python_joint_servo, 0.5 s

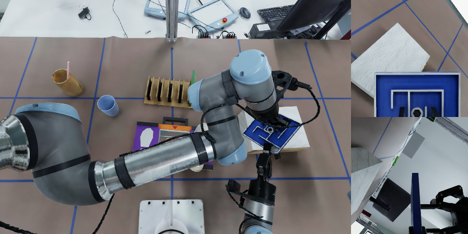R joints -11 -69 120 -203 28 71, 294 -325 240, 95 -32 0, 18 54 82, 13. L joints -26 -171 -54 -124 -124 -41, 366 -339 259, -18 -55 -82, -68 -53 51, 42. Camera 191 -3 820, 35 -2 -94, -2 -100 2
right.servo_j([-0.188, -1.197, 2.096, -3.548, 0.493, 1.240])
right.gripper.move(0.013)
left.servo_j([-0.453, -2.983, -0.945, -2.157, -2.171, -0.716])
left.gripper.move(0.042)

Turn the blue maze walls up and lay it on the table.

right.gripper.move(0.000)
left.servo_j([-0.447, -2.988, -0.929, -2.169, -2.167, -0.718])
left.gripper.move(0.041)
